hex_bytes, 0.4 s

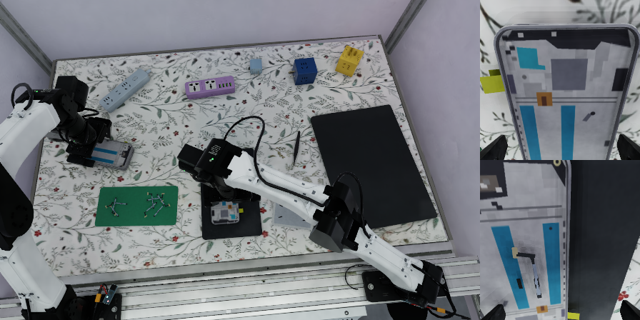R -16 758 181, 13 99 -7, 99 -12 8, 94. L -401 758 321, 0 100 -2, 21 2 98, 93. Camera 790, 0 93 36, 100 0 0

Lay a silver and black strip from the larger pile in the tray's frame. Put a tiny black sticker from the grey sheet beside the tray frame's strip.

8157DE7FB83081D800006800800800800800800004
